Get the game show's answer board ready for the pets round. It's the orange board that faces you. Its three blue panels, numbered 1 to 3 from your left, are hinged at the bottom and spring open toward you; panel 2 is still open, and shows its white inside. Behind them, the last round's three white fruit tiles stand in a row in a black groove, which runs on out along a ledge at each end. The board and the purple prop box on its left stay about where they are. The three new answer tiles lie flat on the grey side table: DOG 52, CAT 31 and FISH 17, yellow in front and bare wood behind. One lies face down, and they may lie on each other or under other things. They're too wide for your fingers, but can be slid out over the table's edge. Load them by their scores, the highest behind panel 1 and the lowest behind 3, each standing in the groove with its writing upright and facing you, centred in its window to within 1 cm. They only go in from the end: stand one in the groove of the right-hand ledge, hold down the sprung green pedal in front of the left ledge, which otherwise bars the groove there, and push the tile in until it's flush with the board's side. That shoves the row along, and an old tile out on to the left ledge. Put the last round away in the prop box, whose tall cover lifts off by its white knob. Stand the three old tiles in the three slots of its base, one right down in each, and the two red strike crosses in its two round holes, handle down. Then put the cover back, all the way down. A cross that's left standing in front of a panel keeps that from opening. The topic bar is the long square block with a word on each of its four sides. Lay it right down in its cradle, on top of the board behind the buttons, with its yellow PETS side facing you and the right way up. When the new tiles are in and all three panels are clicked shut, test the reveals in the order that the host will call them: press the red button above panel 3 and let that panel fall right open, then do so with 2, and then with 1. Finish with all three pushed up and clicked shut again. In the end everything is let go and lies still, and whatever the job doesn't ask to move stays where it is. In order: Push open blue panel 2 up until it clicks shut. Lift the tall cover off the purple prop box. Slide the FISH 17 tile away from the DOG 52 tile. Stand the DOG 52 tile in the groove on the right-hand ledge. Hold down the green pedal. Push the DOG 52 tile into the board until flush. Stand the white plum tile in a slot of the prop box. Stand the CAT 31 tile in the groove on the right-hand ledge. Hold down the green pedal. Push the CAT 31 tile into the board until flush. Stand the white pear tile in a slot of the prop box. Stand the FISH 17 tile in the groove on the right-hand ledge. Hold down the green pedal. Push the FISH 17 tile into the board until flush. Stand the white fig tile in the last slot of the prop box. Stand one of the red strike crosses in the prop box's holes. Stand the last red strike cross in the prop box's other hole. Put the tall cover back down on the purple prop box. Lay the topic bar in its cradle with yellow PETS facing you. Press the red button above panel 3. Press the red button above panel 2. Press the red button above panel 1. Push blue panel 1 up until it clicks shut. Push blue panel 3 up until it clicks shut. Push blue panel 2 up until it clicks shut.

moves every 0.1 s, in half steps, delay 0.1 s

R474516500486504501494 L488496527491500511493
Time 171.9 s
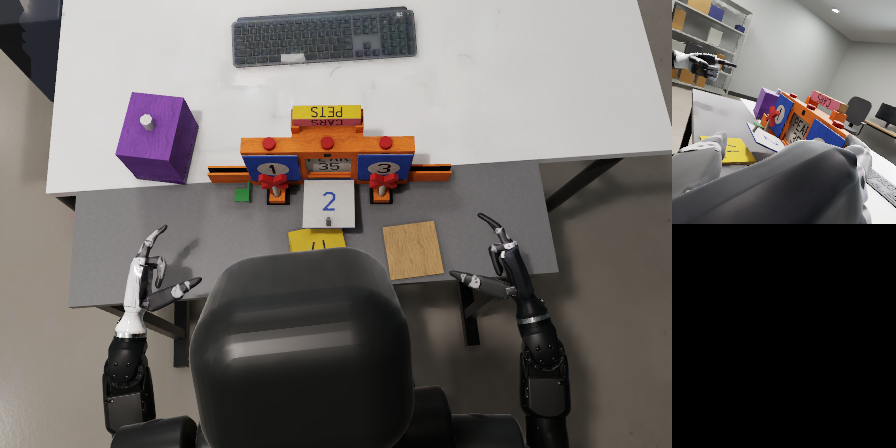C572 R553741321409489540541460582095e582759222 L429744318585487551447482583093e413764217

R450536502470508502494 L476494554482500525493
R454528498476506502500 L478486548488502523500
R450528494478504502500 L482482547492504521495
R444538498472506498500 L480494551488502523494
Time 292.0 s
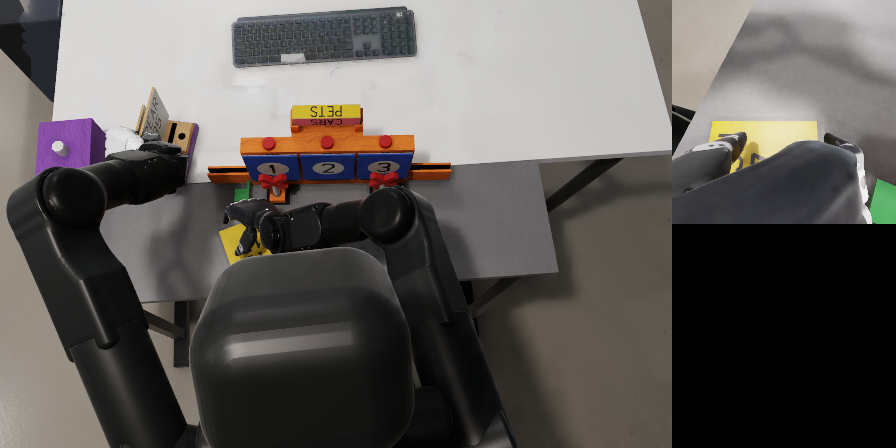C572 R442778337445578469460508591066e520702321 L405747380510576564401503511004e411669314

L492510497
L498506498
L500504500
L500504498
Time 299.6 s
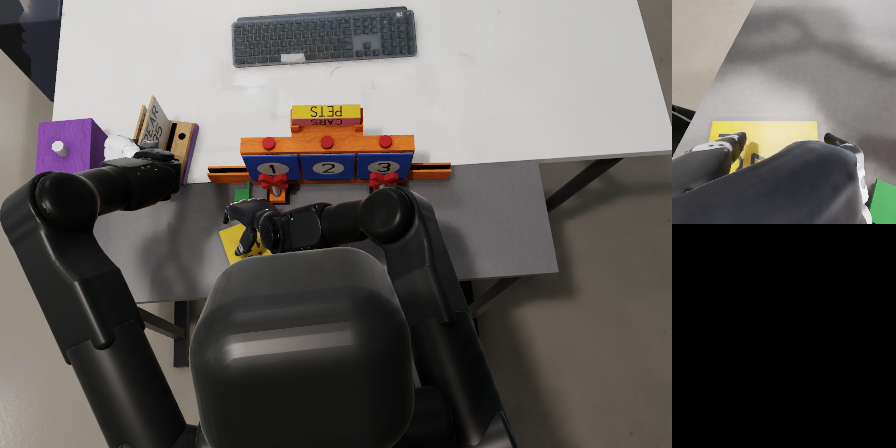C572 R442778337445578469460508591066e520702321 L404751378513576564401509510004e408671313

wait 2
L498498500502498500500
L496496500504498498500
L494502500
L490506497
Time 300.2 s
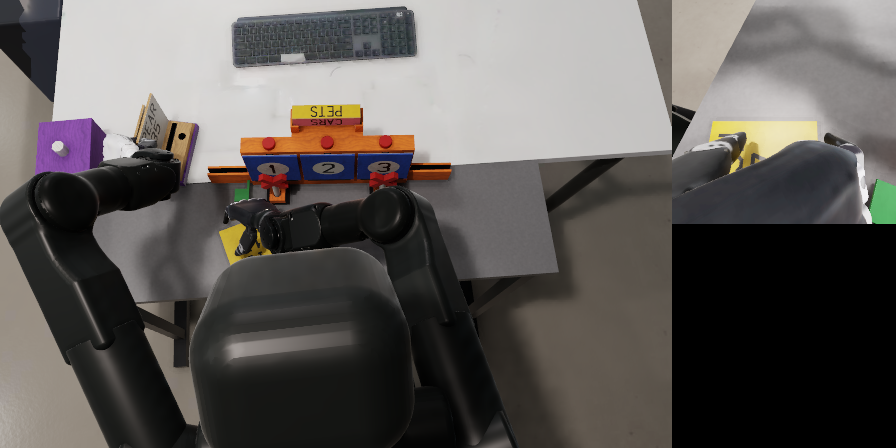C572 R442778337445578469460508591066e520702321 L403749378512574566401508509004e407671313

L492512495
L492514495
L494512496
L496510496
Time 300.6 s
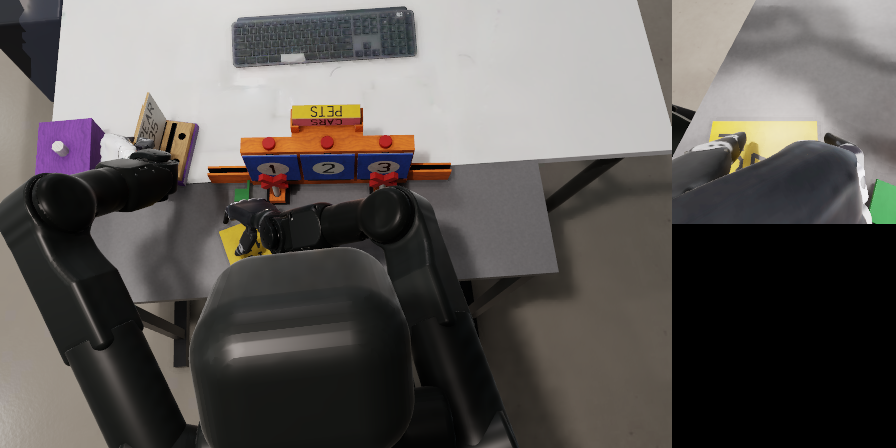C572 R442778337445578469460508591066e520702321 L402750378512574567401508509004e407671313

L498506498
L498506498
L498506498
L498504498
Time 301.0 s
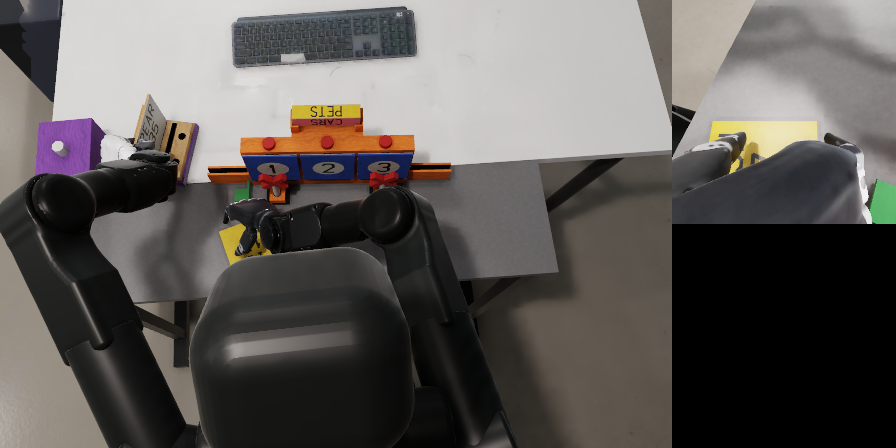C572 R442778337445578469460508591066e520702321 L402751378513574566401509510004e406671313

hold
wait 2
L498504498
L494510496
L492514495498498500500
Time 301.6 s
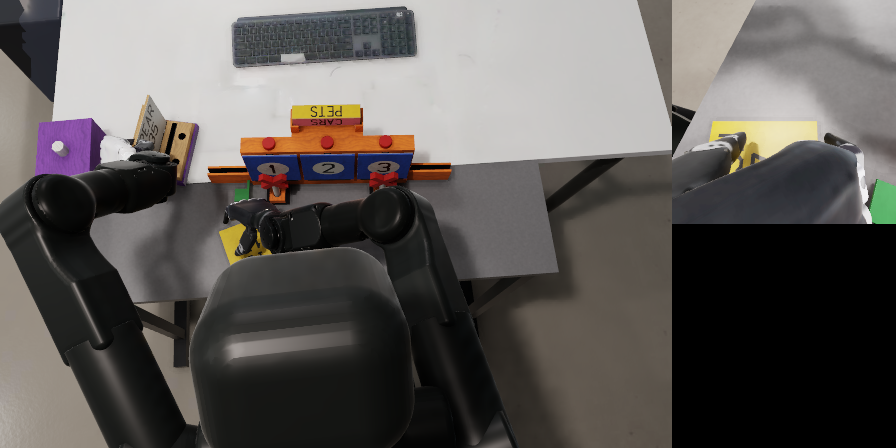C572 R442778337445578469460508591066e520702321 L402751378513574566401509510004e406672313

L492514493
L498514496
L502514498
L502510498
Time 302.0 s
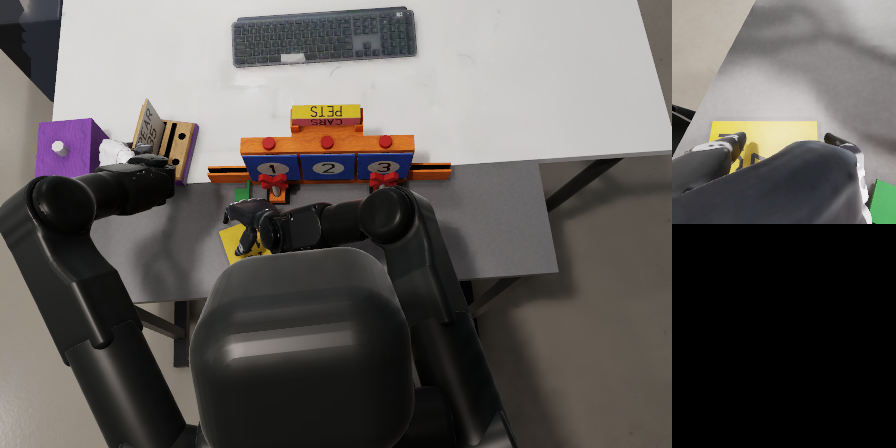C572 R442778337445578469460508591066e520702321 L400753377512574566401509509004e406673313

L504506498
L502504498
L502506498
L504504500
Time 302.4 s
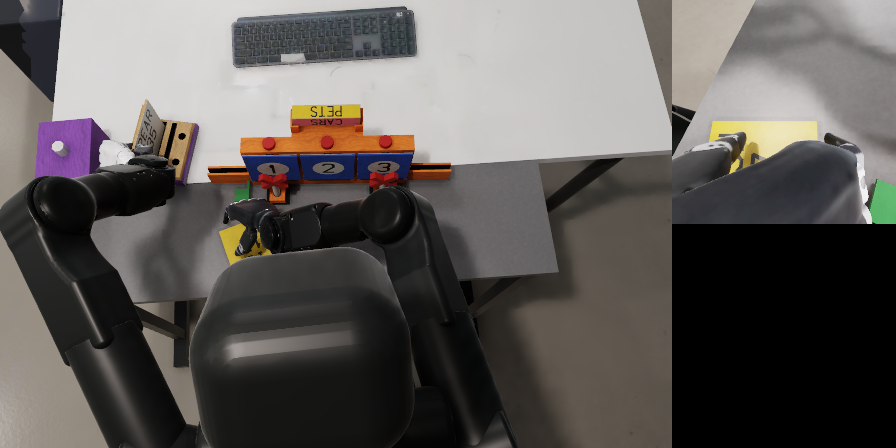C572 R442778337445578469460508591066e520702321 L400754377512574566401509508004e405674313

L504502500
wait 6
L500508498
L500514498
L500518500
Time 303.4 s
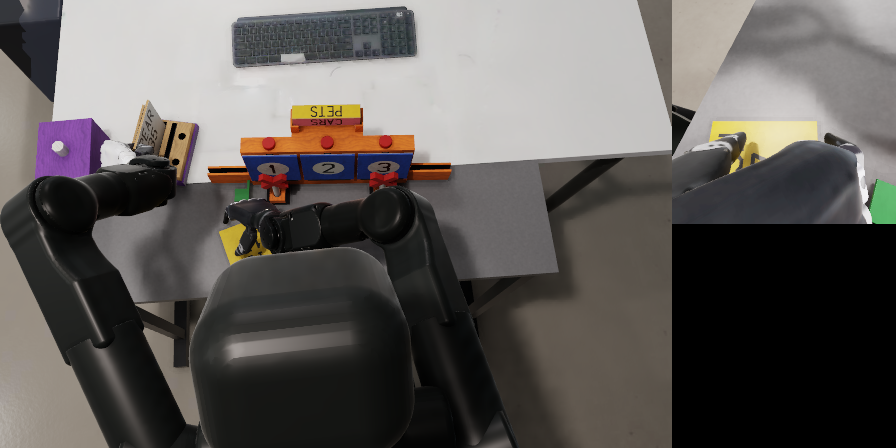C572 R442778337445578469460508591066e520702321 L401755377512574566401509509004e406675313

L500518500
L500512498
L500506498500500500517
L500504498500500500517
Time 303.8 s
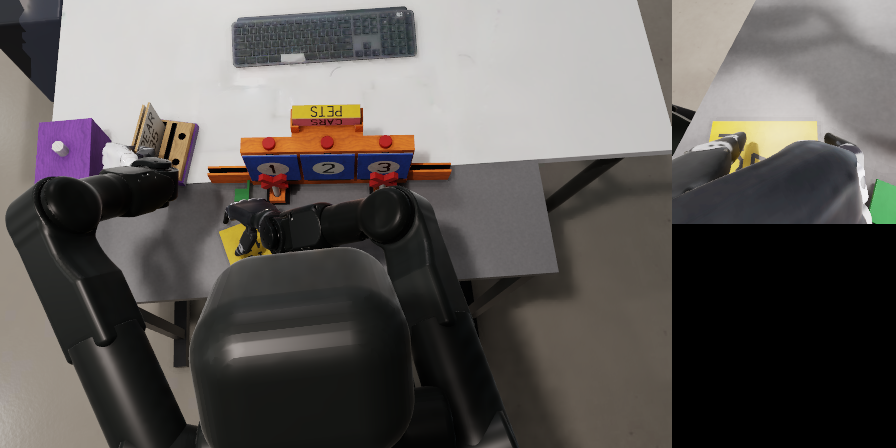C572 R442778337445578469460508591067e520702321 L401757377512574566401509508004e406676314

L500504500500500500509
hold
hold
hold
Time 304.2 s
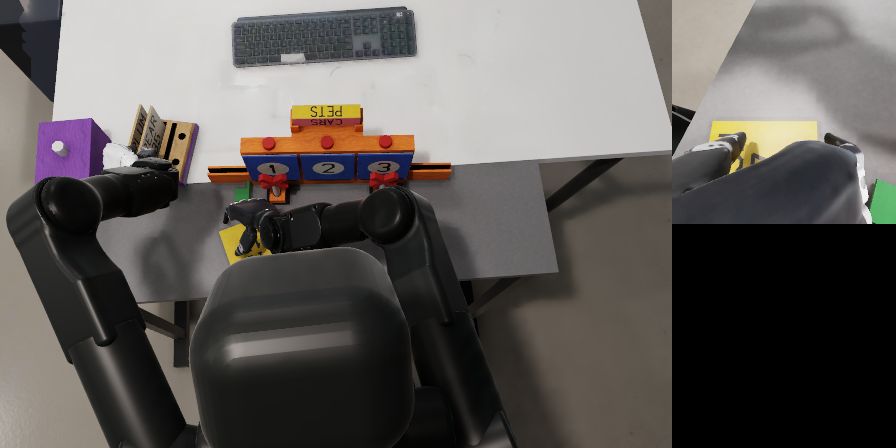C572 R442778337445578469460508591067e520702321 L401757377512574566401509508011e406676313

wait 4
R500512496 L500478480498506500500
R498526494 L499456458498510500500
R498522494 L493458465
R498516494 L498470480500514500508
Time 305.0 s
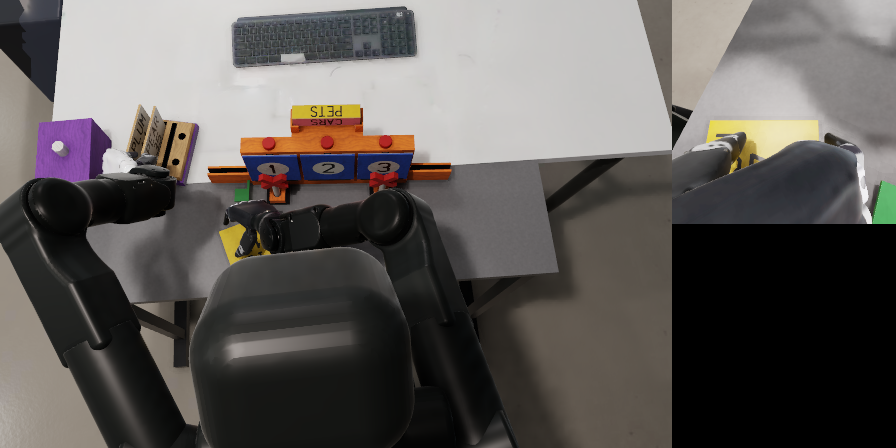C572 R442780337445578469460508591067e519704320 L402755372515576564401509513011e404673312

R500512498 L512486481496530502508
R500514500 L516494473492536499511
R500516500 L514494471490536501509e455490466
R504510476500496500500 L516496473490536501511e451496464
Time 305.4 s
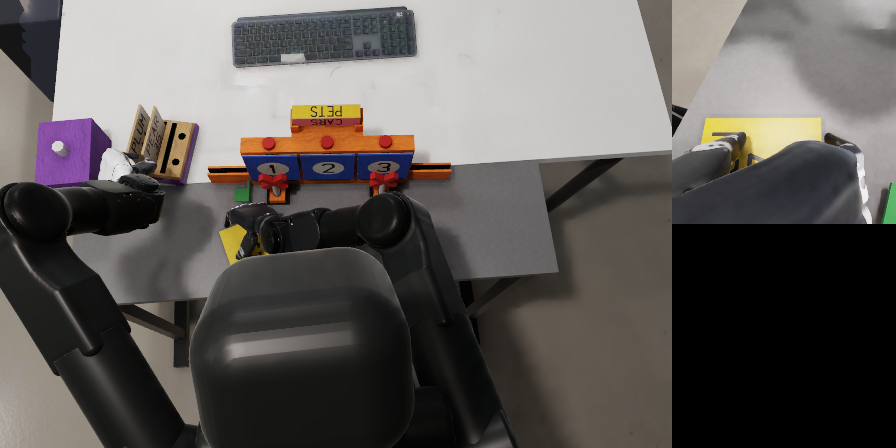C572 R442782337445578469460508591067e519706320 L405752369527578557406508533019e399668308

R510506453498492500500 L516500475492534497509
R515506437498490498500 L516506473490534499511
R519506437498490496500e500486504 L516506473490534501508
R523506436498490496500e496480504 L516504475490536501511e468502473
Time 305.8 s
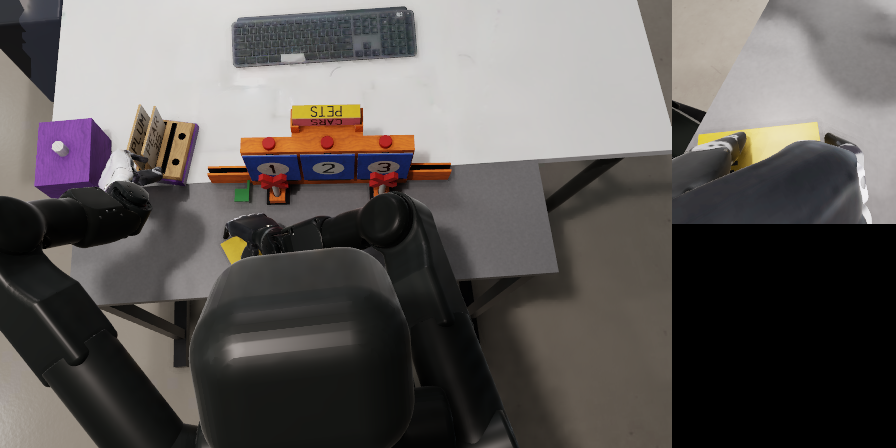C572 R443782328445577468456506590067e520706320 L411753364542581541420511559031e392667302

R527504436498488494500 L518500477492536499509e466504471
R529504436498486494500 L516502479492534497511
R533504438498488494500 L516510475490534501508
R538504445500488494500 L516508477492534501511
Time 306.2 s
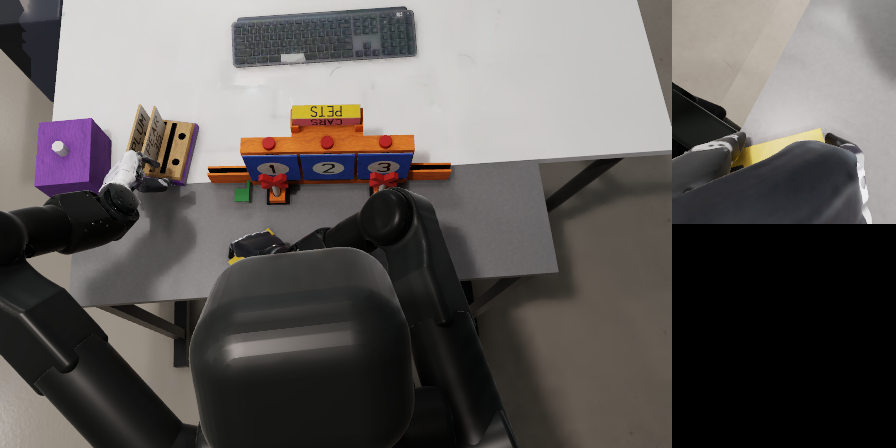C572 R447782317449579465450506586067e520703321 L417754359551583523440515578041e389667299

R542504447500488496500e502482504 L516504479492534501509
R546504449498488496500e498476504 L515502483492536501511
R552506450499488492500 L517500485494536502508e483508487
R554504456501490492500 L517500485494534502508e481514486
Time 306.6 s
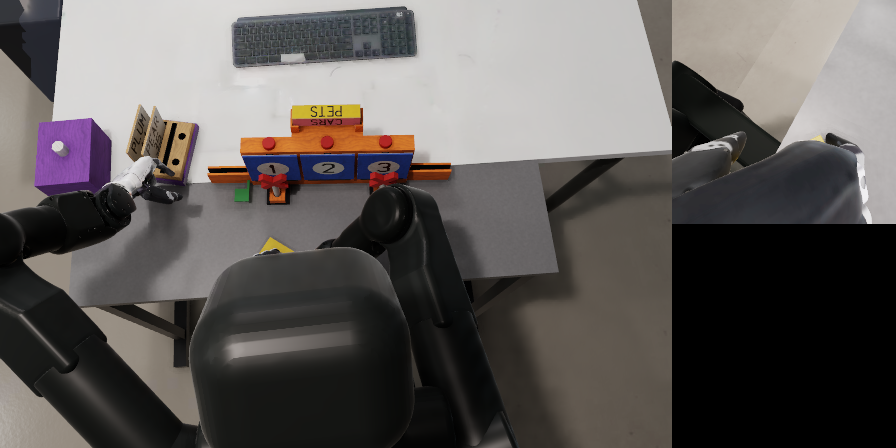C572 R454782308453580462444506582068e521701321 L421755355553584503463520591051e388667298

R551504462498490494500 L515502485494530500506
R540504475498494496500e504486502 L507506489494518500505
R519494493e496478502 L511504491496520500500
R504486504 L513504487496526500500
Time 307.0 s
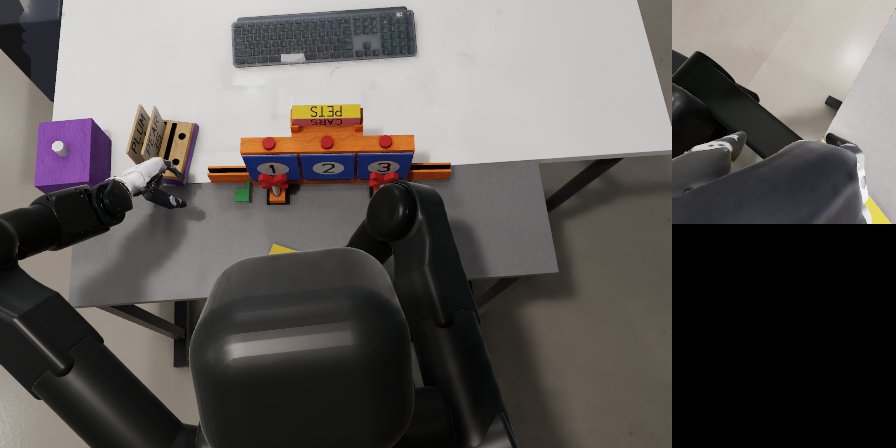C572 R460782303455580460441507580068e522699322 L423755352553584492478523595054e386668297

R497488508e506490502 L509502493496516500500e492512495
R495488508 L504504494496510500500e490514495
R496484504 L506504494498512500500
R502482504 L505504492498512500500
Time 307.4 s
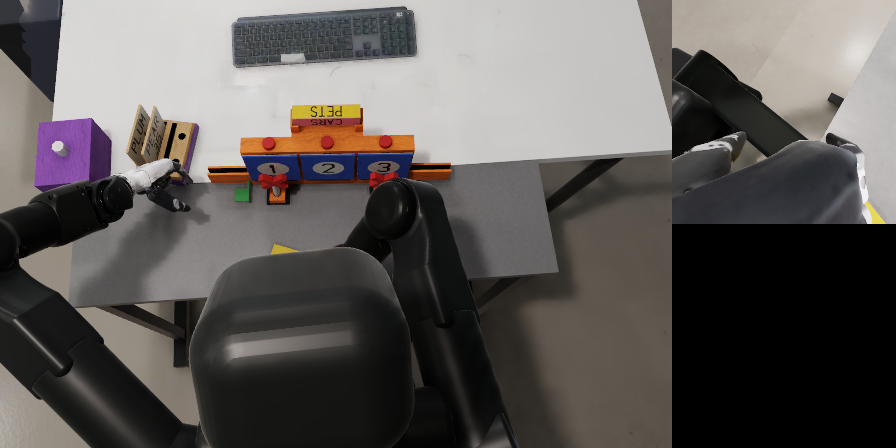C572 R459781303457581459440508580068e522697322 L426756350551584482492525596054e386670297

R502480502 L506502494498512500500
R502482502 L506502494496512500500
R502482502 L508502495496512502500e494512500
R502482502 L506502494498512502500e492512497
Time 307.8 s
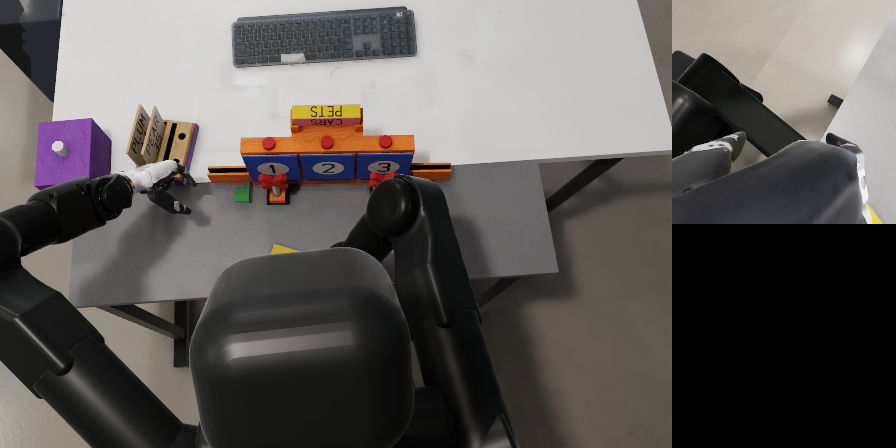C572 R459778303457581459440509580068e522695322 L427757349549584476501527596054e386670298

R502488504 L502502496
R502494504 L494502498
R502496502
R502496502
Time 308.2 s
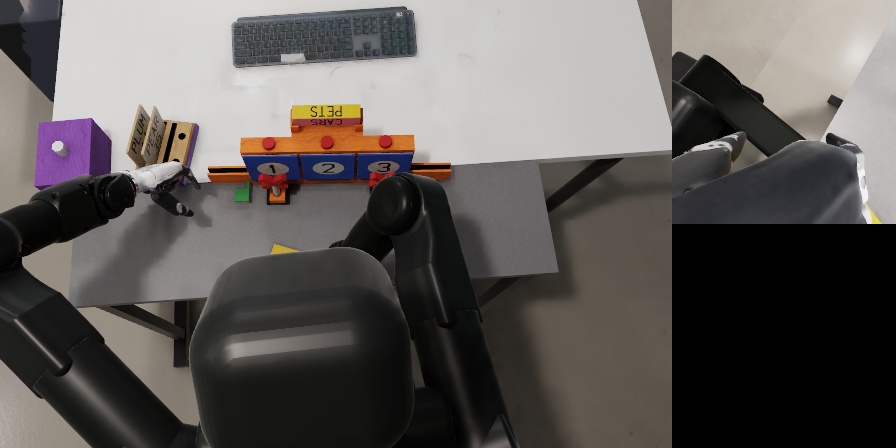C572 R459776303457581459440509580068e523693322 L428757348548584474503528596054e386672298

hold
hold
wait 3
R504496494490510505500
R509492489479522510500
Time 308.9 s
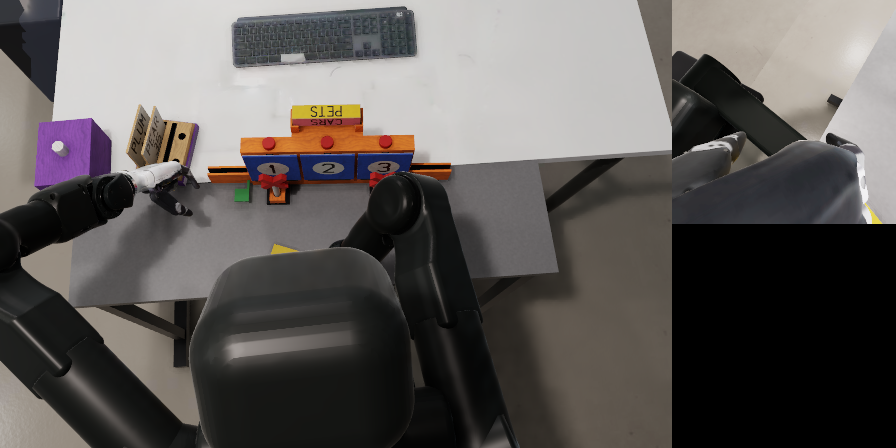C572 R460776303456580459442510581068e524693323 L428757348548584474503528596054e385672298

R511492487473530514500e528508504
R513494487473532514500e522506504
R515494491475528512494
R513492493475528514494
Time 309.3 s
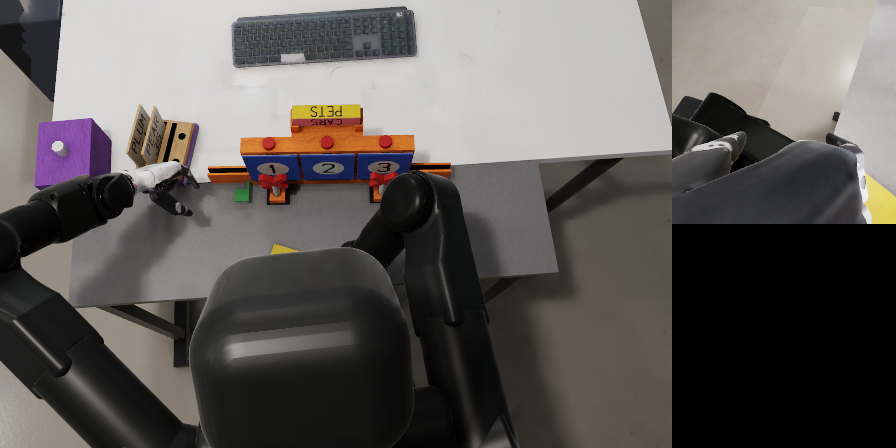C572 R462773301441568456457520588068e529695324 L428757348548584474503528596054e385672298

R516494495473532514495
R516494495473532514500e546528502
R518496497473530514500e548528500
R518496499473530514500
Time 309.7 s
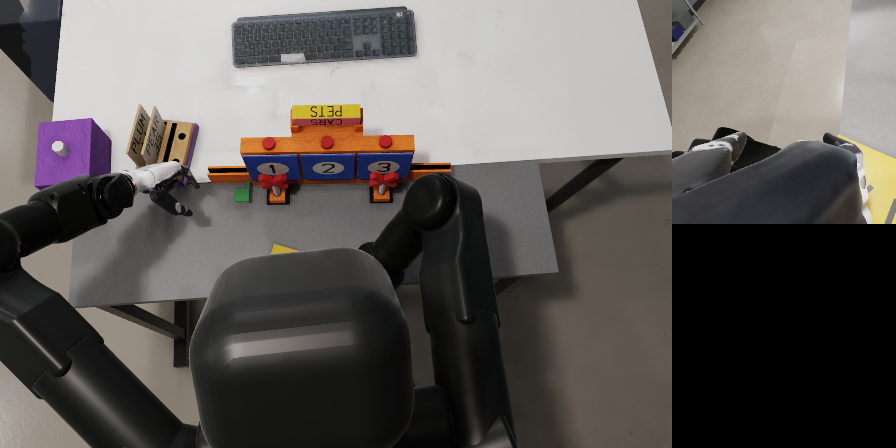C572 R464771301427554459473533591065e538699324 L428757348548584474503528596054e385672298

R522498500471532516494
R522498498471532516494
R526500498471532514494
R526500498473532514500
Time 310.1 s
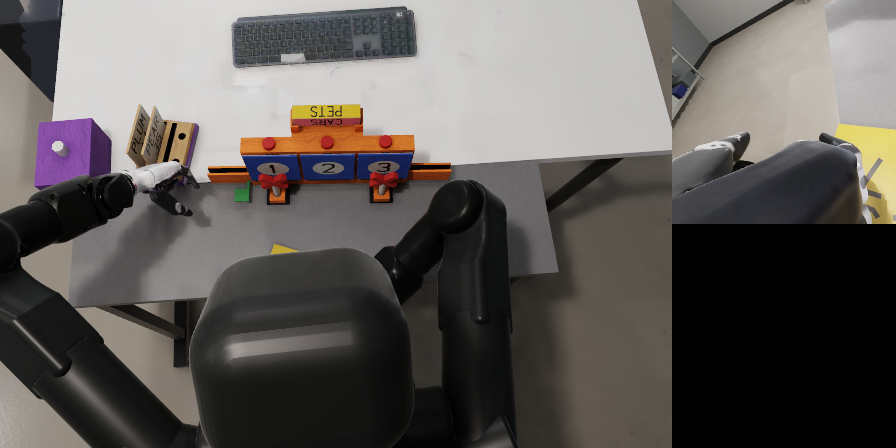C572 R468770302416541466486545588059e547704323 L428757348548584474503528596054e385672298

R530502498473532514500
R532502499471532514500
R534504499471532514494e579556466
R534504499471530514494e582562458
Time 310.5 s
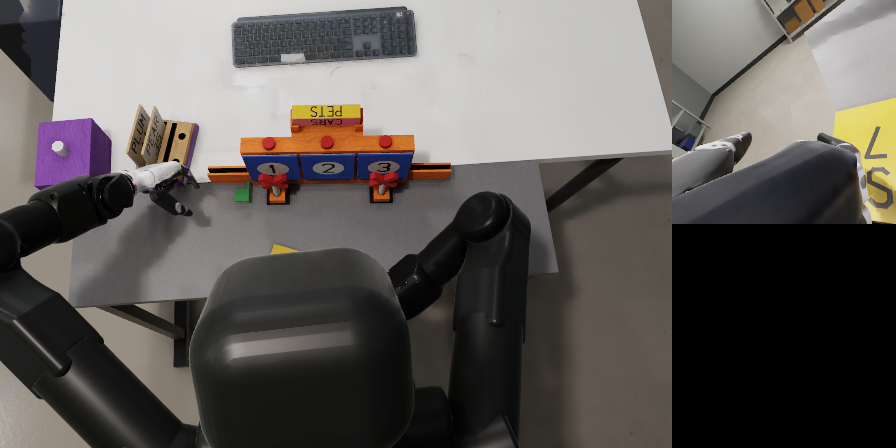C572 R473769303406528478499560580055e558711320 L428757348548584474503528596054e385672298

R538510497471532514495
R540510497471532514500
R539510495471532514500
R537510495471532514500e569560435
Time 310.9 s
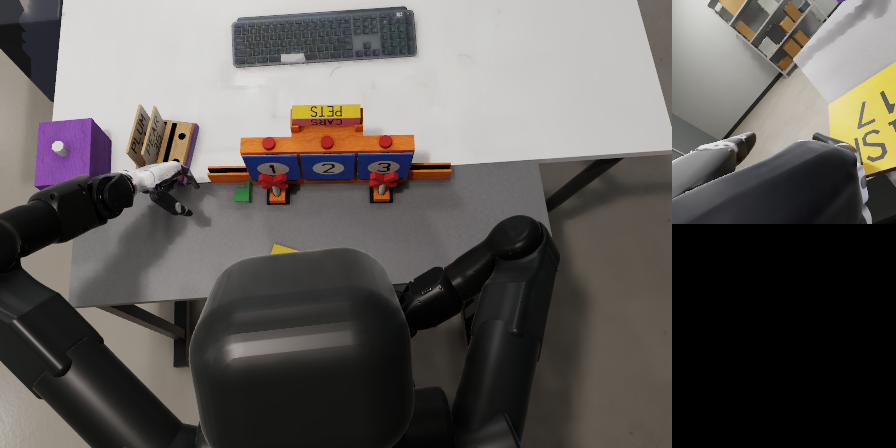C572 R480770303401516493507574567049e571720312 L428757348548584474503528596054e385672298

R535512495471532514494e568568425
R537518493469534514494
R535522491471532514495
R531520492473532514500e544554425
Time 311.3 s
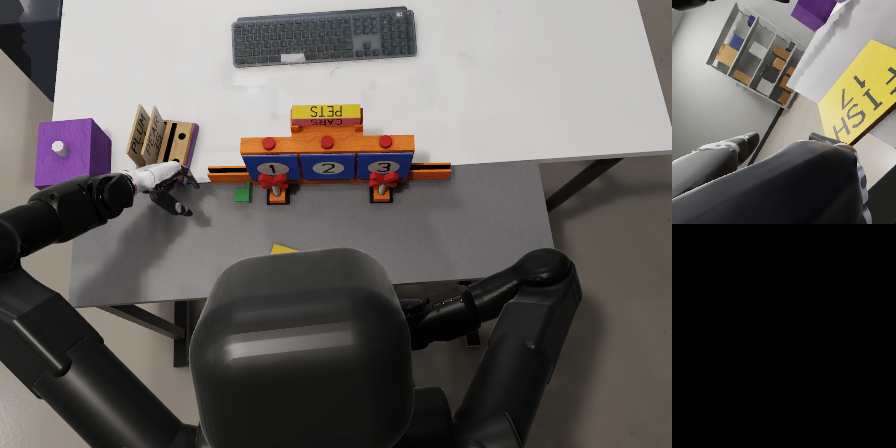C572 R486771303401507512512585551042e582730301 L428757348548584474503528596054e385672298

R525522494471532512500e539560419
R523526490469532514500
R515530489471532514500
R511532493471532514500
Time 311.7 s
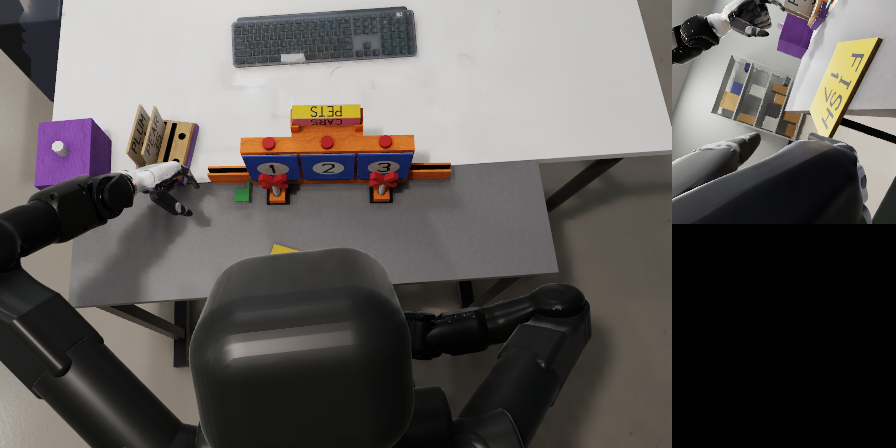C572 R491775302406501533511595529041e588740287 L428757348548584474503528596054e385672298

R500536494471532514500e497566417
R494534496475530512500e489570413
R493530489479522508500
R491526489484514505500
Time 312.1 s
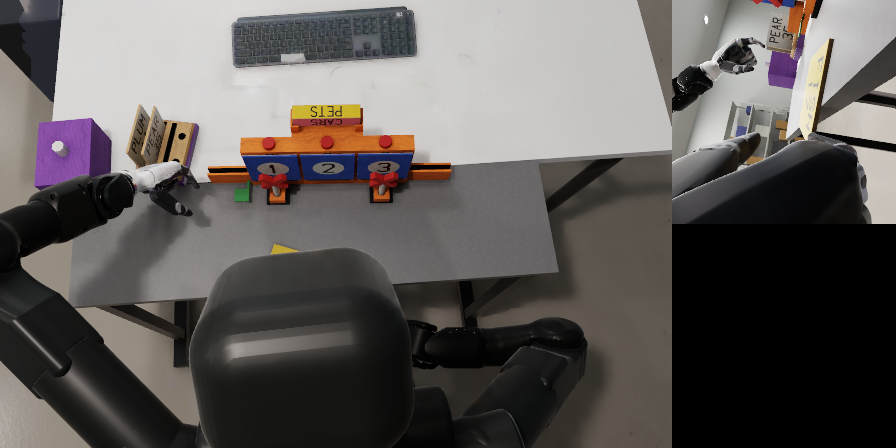C572 R491780302413500549507599513041e587749276 L428757348548584474503528596054e385672298

R490520497490512505500e482536450
R490516501492512505500e480540444
R491520493488512505500
R491520493488510503500
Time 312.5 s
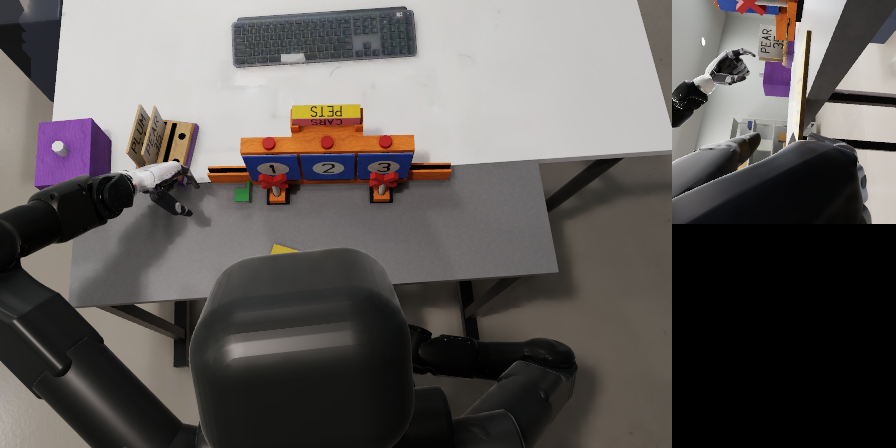C572 R489782303416500555505600507041e585754269 L428757348548584474503528596054e385672298

R490518497490510503500e477530458
R494514500494508504500e479528456
R496510494496506502500
R500508494
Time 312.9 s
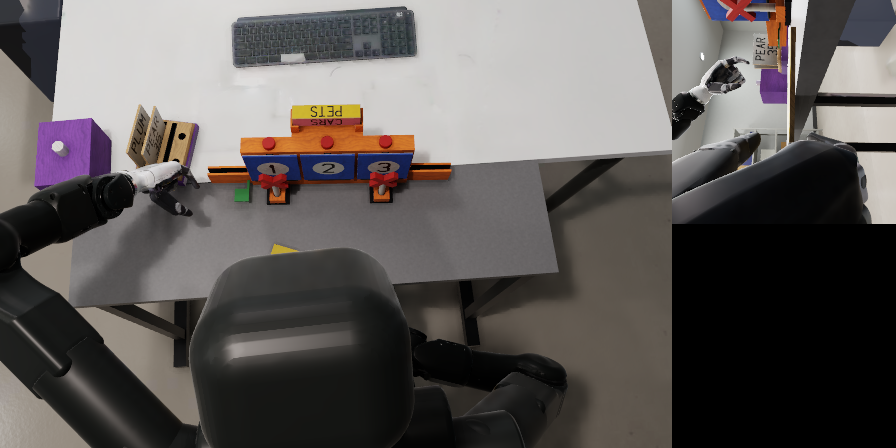C572 R488785302419501559503600502041e582758264 L428757348548584474503528596054e385672298

R500504498
hold
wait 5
R485500511500500500495
R470500522500500500495
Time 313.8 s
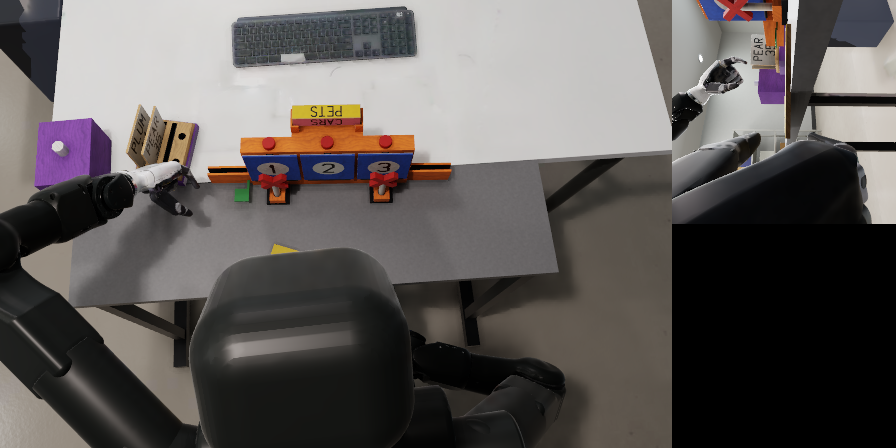C572 R487786302419502559504600501038e580760263 L428757348548584474503528596054e385672298

R460498529500500502494
R457494533e455516516
R474496522502500500469e469512508
R487496509502500502470
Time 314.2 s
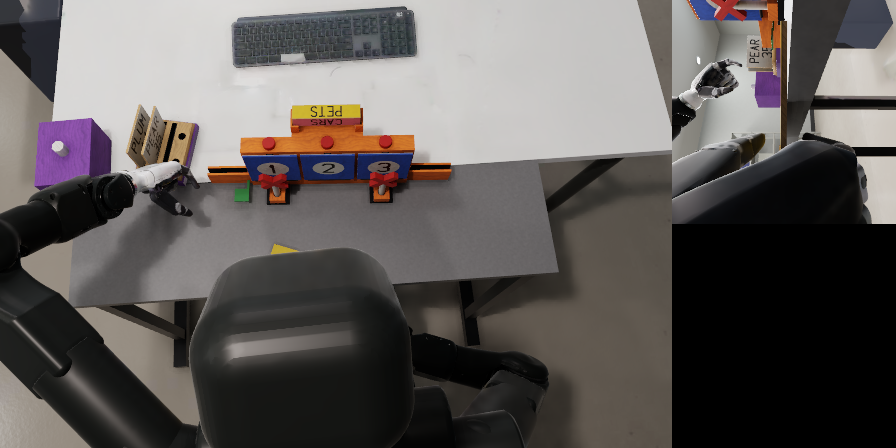C572 R481786307420502560503600501008e574761265 L428757348548584474503528596055e385672298

R496498502500498500494
hold
R498496502
hold
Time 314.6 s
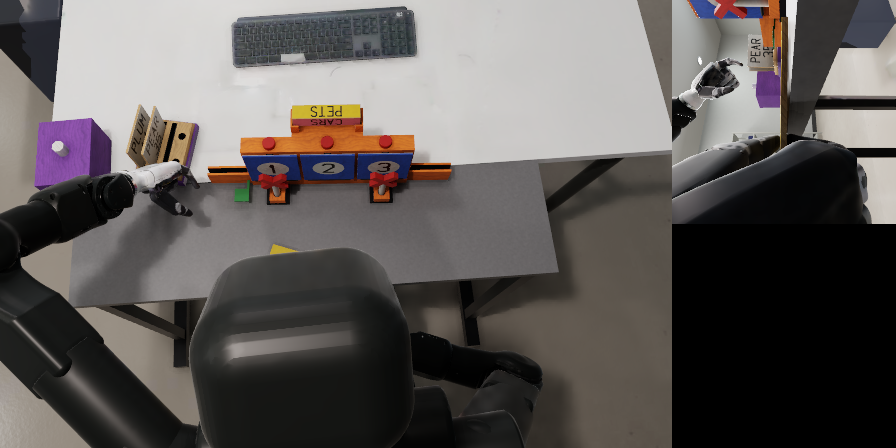C572 R480786307420502560503600501004e573762266 L428757348548584474503528596055e385672298

R498476502
R500454504
R497438508
R499434510
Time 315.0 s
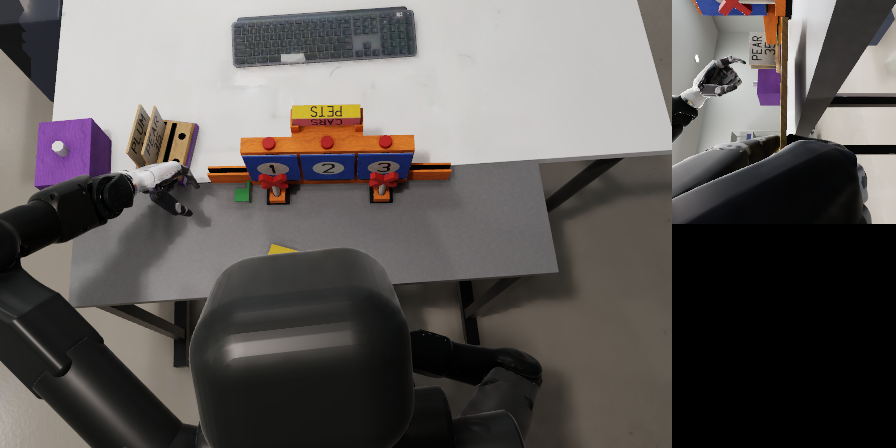C572 R480780307419503559504600500004e572762268 L428757348548584474503528596055e385672298

R497456508
R498478506
R500496502
hold
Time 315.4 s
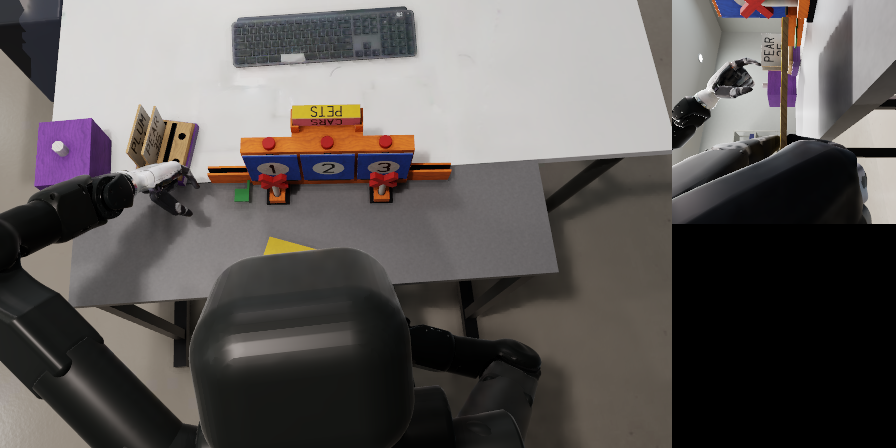C572 R480775308419502559504600501004e573760272 L428757348548584474503528596055e386672299

hold
R515490509504494494500 L526516502
R531484516511488489500 L550532506
R544480528515484483500 L570544504
R546482528516482481500 L576548500
R544482532518482481500e549432564 L574550500
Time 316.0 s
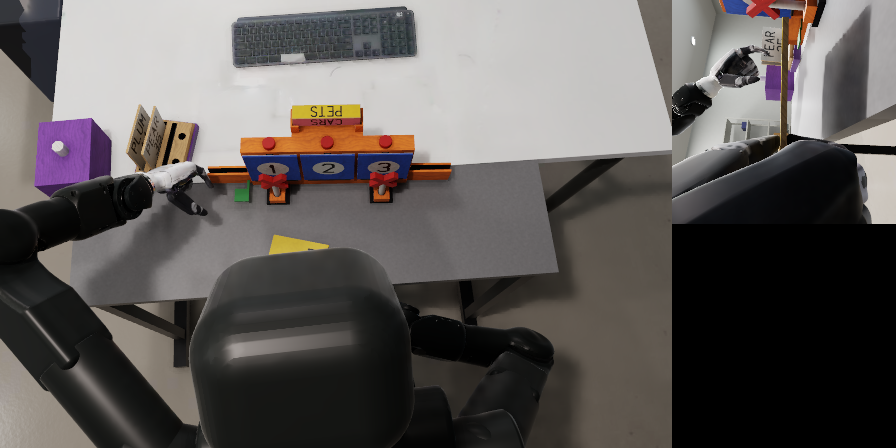C572 R486772311414506551512599508004e579754277 L437763350548584476502526596055e391676303

R542482531518484481500e549424566 L572550500
R528486522511490487500 L548532498
R536484529513486485500 L522516498
R547482534518478479500 L504504500e515492509
